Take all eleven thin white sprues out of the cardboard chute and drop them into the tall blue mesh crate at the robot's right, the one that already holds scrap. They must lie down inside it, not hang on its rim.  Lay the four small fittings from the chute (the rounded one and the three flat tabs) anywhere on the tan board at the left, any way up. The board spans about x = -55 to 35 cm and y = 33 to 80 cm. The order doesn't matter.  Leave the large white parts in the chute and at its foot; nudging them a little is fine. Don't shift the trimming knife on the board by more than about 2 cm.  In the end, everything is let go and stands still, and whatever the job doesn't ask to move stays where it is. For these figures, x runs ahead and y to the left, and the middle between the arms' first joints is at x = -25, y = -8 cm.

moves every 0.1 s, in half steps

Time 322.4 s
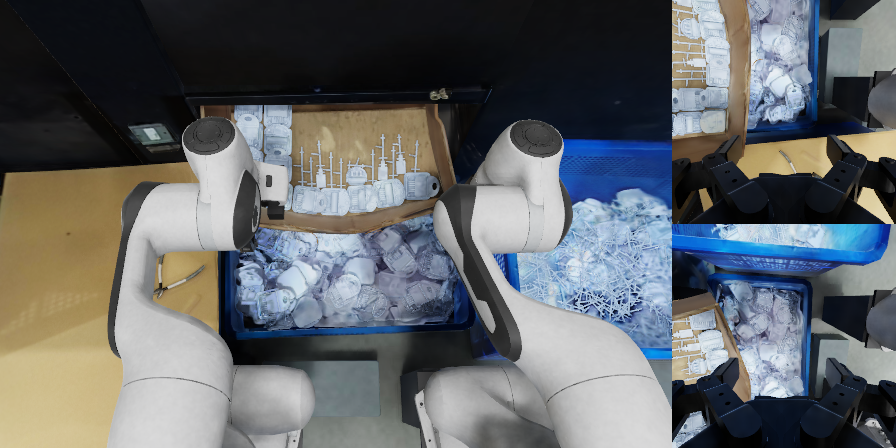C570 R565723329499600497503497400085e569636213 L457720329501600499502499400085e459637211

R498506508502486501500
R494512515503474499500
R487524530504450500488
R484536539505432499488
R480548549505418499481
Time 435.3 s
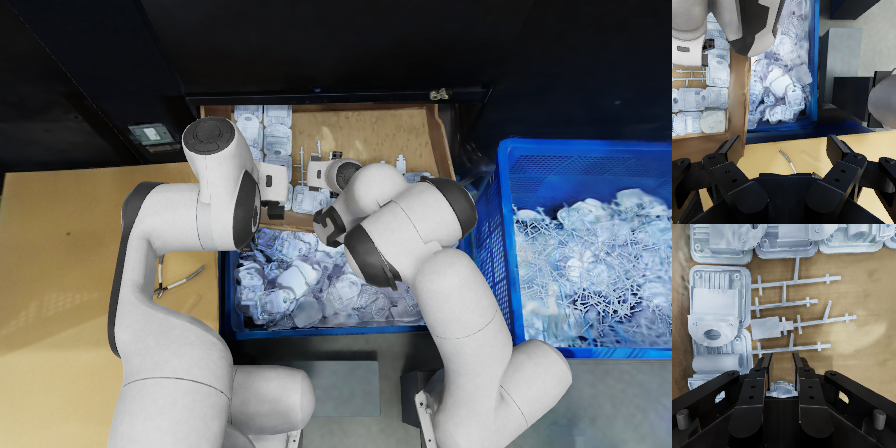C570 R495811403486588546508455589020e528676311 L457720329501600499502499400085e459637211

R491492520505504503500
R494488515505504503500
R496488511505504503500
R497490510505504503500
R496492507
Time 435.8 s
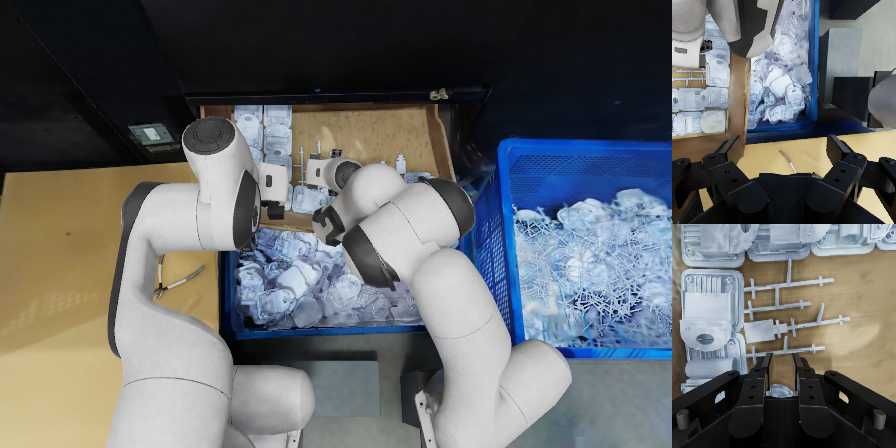C570 R494810405486587548510453588020e527677311 L457720329501600499502499400085e459637211

R497496505
hold
hold
hold
hold
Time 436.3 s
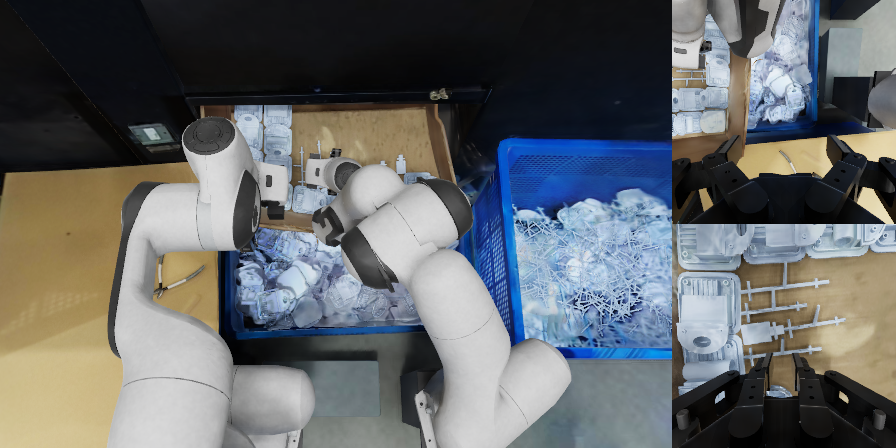C570 R494810405486586549510452587020e526677311 L457720329501600499502499400085e459637211

hold
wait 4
R490504506
R481510512
R477522519
R475534522
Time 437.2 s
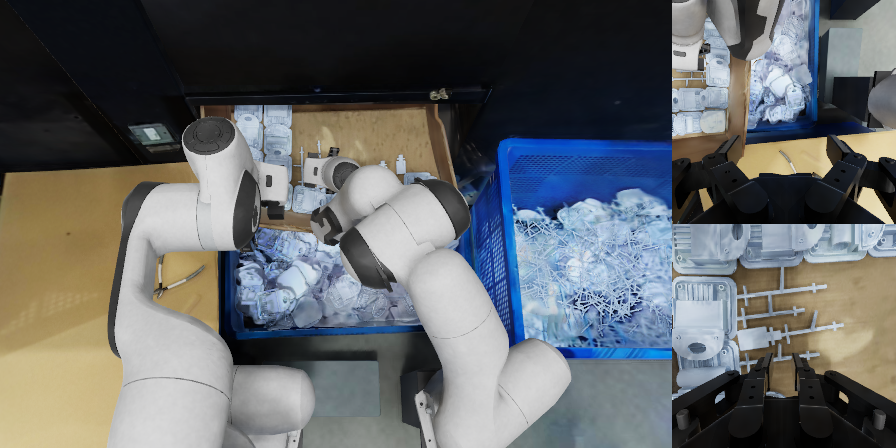C570 R492811407485586550511452587020e526679312 L457720329501600499502499400085e459637211

R482540522
R488540521
R494532518
R498524515
R500514512
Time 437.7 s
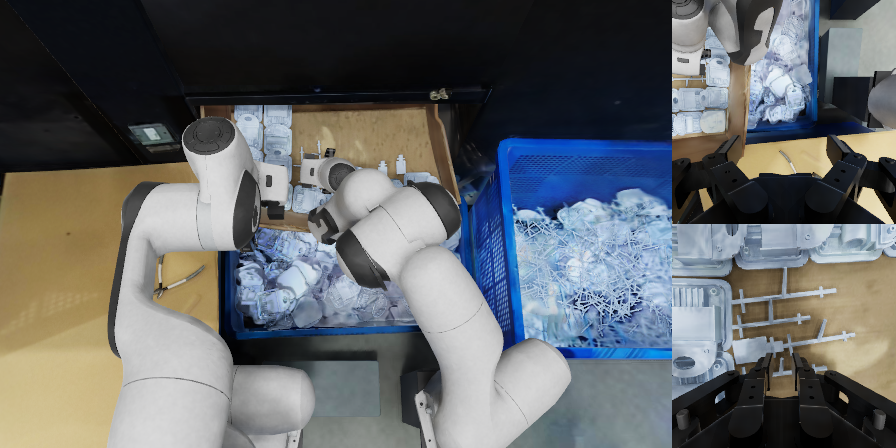C570 R489817410485585550510451587020e524686313 L457720329501600499502499400085e459637211

R502508508
R504504505
R505502503
R505502503
R506502501
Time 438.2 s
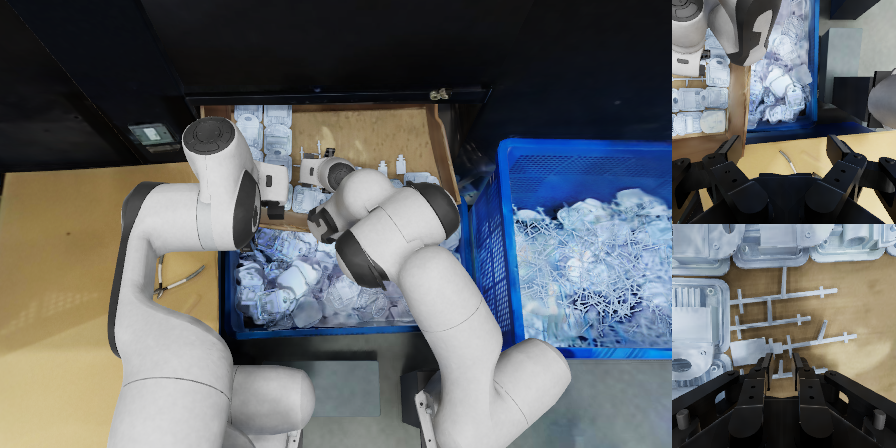C570 R489818410485585550510451587020e524687314 L457720329501600499502499400085e459637211

R505500503
R503500502
R503498499497500501480
R499498497497498501480
R498498496497498501481
